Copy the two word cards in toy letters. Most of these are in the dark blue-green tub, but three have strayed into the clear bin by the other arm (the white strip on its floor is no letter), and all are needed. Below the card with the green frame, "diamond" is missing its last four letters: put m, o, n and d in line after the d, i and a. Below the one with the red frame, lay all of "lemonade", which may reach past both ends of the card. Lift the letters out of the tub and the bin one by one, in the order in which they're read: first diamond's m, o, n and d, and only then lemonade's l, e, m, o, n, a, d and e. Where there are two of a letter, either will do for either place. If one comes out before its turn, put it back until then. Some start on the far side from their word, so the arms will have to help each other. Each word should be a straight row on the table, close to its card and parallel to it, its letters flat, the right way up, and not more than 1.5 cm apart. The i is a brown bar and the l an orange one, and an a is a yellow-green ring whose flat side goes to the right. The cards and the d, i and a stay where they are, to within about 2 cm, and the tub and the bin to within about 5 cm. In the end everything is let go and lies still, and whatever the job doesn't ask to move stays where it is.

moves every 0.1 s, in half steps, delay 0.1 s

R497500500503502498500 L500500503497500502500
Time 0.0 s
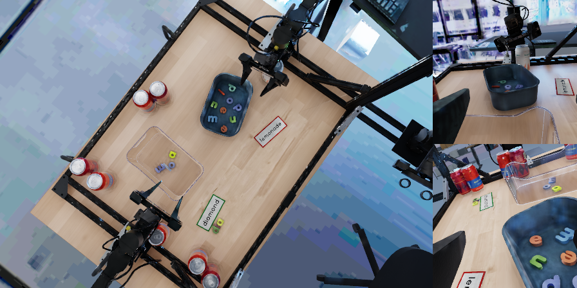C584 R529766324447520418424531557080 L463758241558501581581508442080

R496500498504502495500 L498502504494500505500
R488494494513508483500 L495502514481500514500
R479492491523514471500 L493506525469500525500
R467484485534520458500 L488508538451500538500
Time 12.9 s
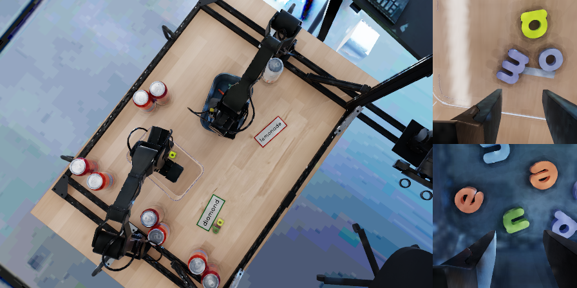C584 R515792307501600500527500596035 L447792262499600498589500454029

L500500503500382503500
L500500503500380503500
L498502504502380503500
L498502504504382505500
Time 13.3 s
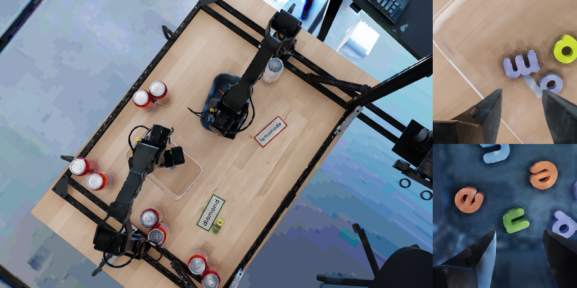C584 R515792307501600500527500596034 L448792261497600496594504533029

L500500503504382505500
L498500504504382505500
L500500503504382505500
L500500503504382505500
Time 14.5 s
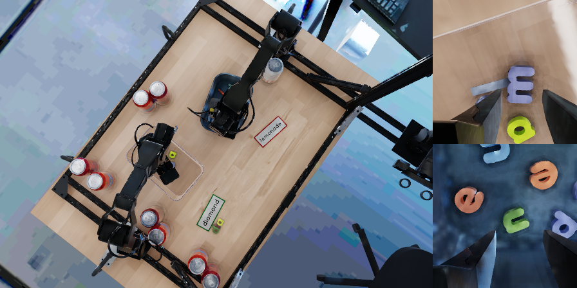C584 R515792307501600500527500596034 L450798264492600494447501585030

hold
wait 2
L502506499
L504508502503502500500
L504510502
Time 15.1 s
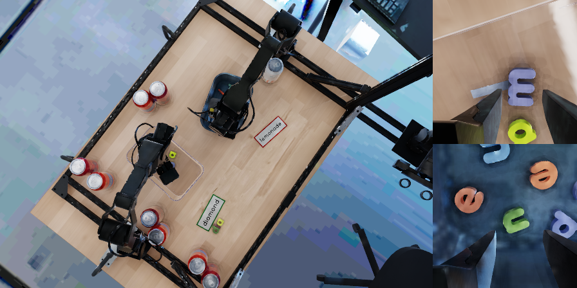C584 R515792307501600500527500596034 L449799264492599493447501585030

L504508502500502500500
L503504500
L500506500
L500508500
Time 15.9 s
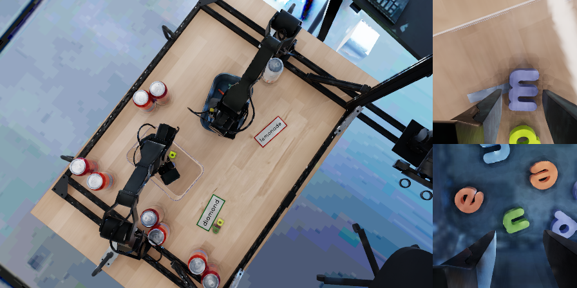C584 R515792307501600500527500596034 L450802264492599494448501586030

L501510502
L500506500
L500506500
L499508498
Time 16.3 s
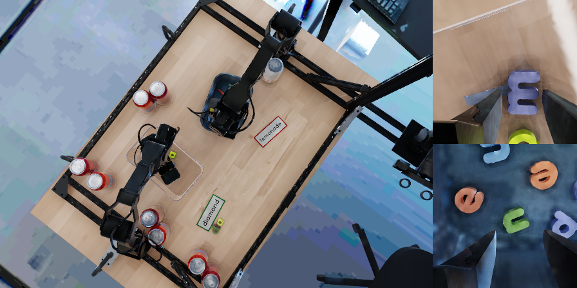C584 R515792307501600500527500596034 L450804264492600494448501586030

L501508502
L500508500
L500508500
L500500500
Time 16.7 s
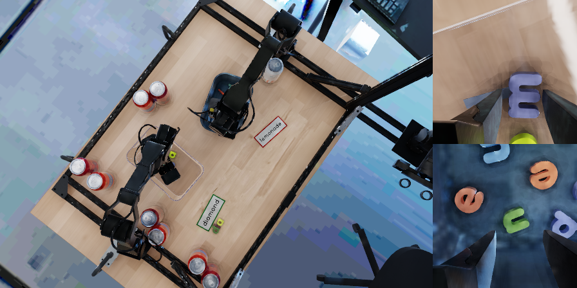C584 R515792307501600500527500596034 L450805264492599494448501586030

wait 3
L500500500500500500485
L500500500500500500485
L500500500500500500490
L500500500500500500492
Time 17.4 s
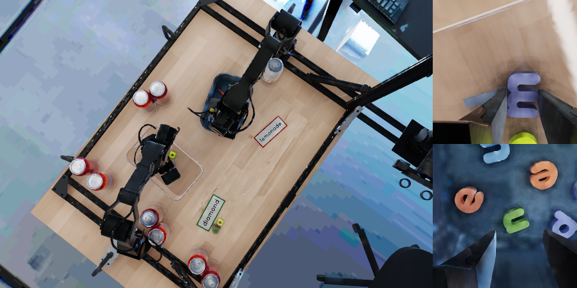C584 R515792307501600500527500596034 L450805264492599494448501586023

L502500499500500500492
L500502500500500500493
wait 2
R502508499 L506484495500508500490
R499512496498502501500 L512472489499514498490
R499526496498504501500 L538420470499548496490
R497534492498506501500 L560376447498578494490
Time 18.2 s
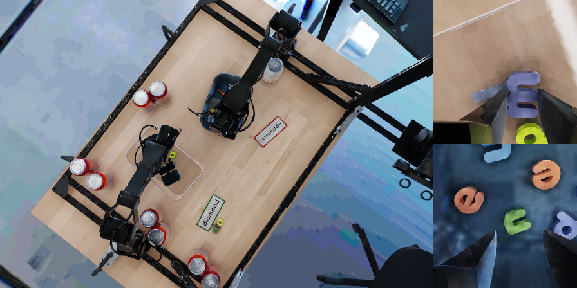C584 R515794307500600499527501596034 L452800262492600495456501590022

R499528496 L583372430501606492490
R500516500 L591392417499618491490
R498506501 L597438415500624493490
L597474420504626492490
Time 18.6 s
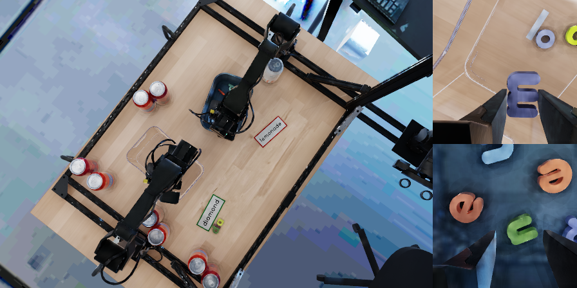C584 R515798306500600499530501595034 L467778248496600498528503596022

L595506416505624496490
L597516420508624497490
L597540415507624500490
L598558417510624500490
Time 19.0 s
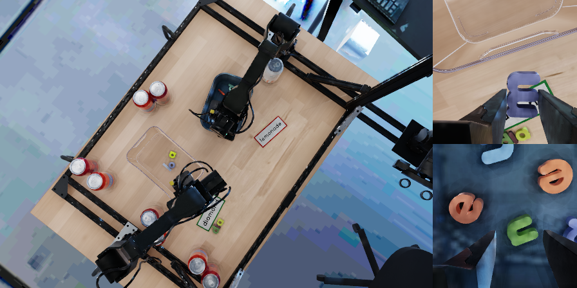C584 R515798306500600499530501595034 L483778233500600502586499551022

L591578422511618502490
L588584427511610502490
L563580447508580501490
L540572466507552503490
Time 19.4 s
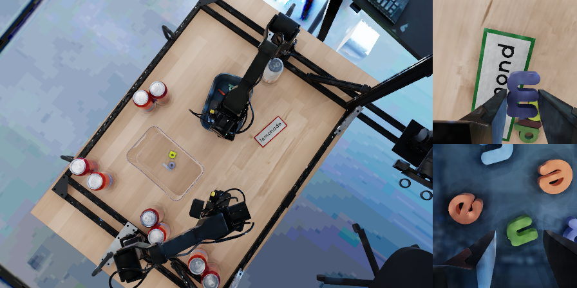C584 R515799306500600499530501595034 L502794217504600507593499463022

L516554488504520502490
L506540495501508502490
L500522500500502500514
L500510500500500500509
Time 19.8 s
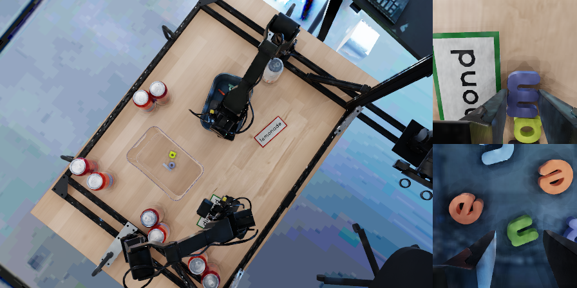C584 R515799306500600499530501595034 L505804214504600508586500449023

L500502500500500500506
hold
hold
hold
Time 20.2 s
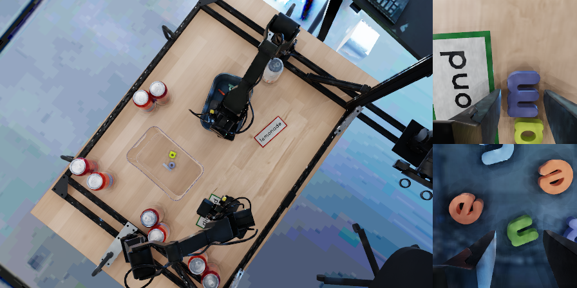C584 R515799306500600499530501595034 L505805214504600508586500449031

L501488502
L500478500
L494434505
L489394508
L465366533499498498500
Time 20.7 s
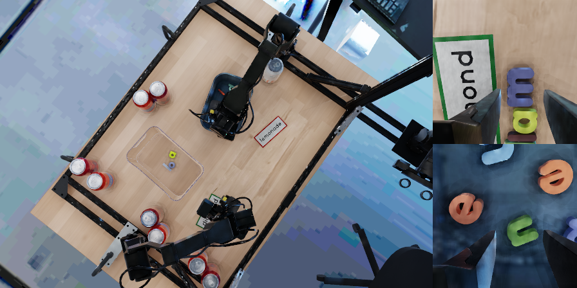C584 R515799306500600499530501595034 L505797215505600508586500449031

L440360553497498502500
L414398579497498502500
L398436594495498504500
L392480600495496504500
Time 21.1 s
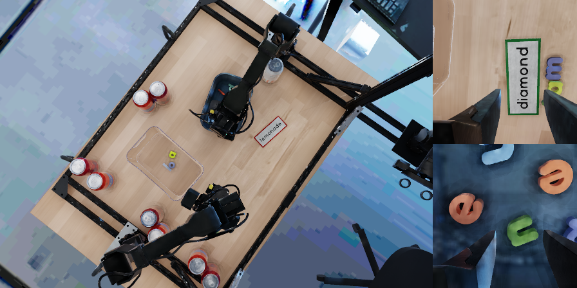C584 R515799306500600499530501595034 L492774227503600505587500451031

L391500599495496504500
L390542597494498505500
L392568603495498504500
L404596589495498504500
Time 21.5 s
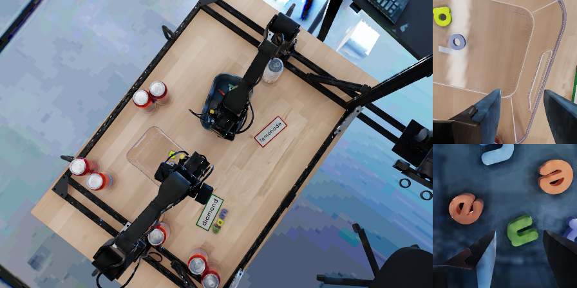C584 R515799306500600499530501595034 L470776247501600501588499453031

L417606577498498504500
L449594549
L471576528
L490544510
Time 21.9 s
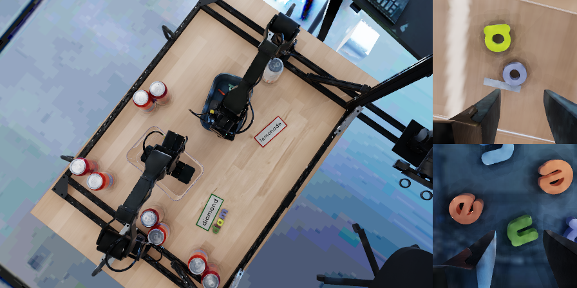C584 R515799306500600499530501595034 L457795260500600499589500454031

L496524501
L501506502
hold
hold
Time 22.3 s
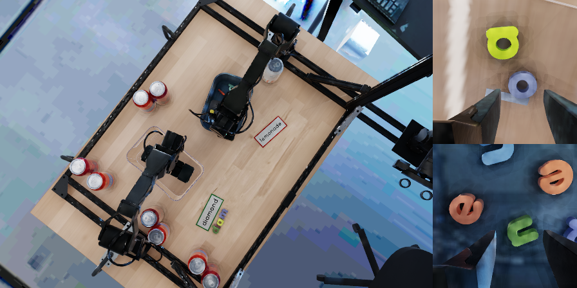C584 R514799306500600499530501595034 L456800261500600499589500454031

hold
L500510500498500501500
L500520500
L503520500
L500516500
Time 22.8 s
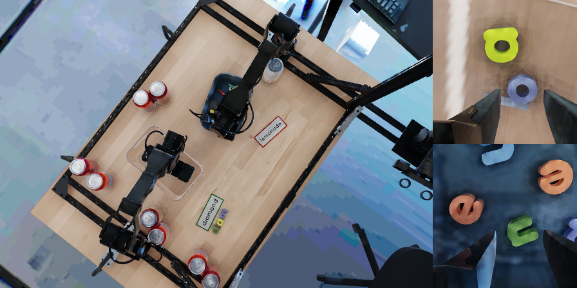C584 R514799306500600499530501595034 L456802261499600499589500454031

L499510498
L499508498
L500504497500498500485
L499502498500498500485
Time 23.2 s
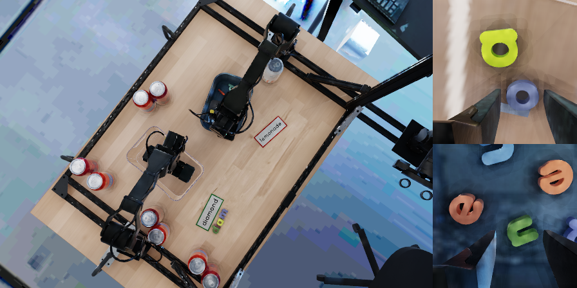C584 R514799306500600499530501595034 L456804261500600499589500454031

L500500500500500500491
L498502501500500500493
L499502498500500500493
L500500500500500500493
hold
L499490498
L499478498
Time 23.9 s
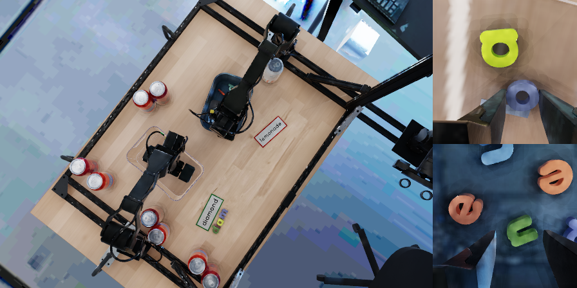C584 R515799306500600499530501595034 L456804261500600499589500454024

L505430494
L513390488
L544376468
L570384450
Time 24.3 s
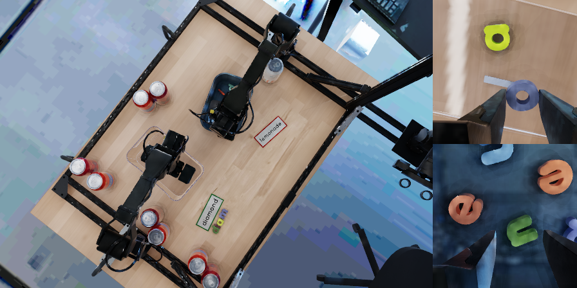C584 R515799306500600499530501595034 L458789259499600499589500454024

L597428430499500498490
L610466420
L619504416499500498504
L621520415
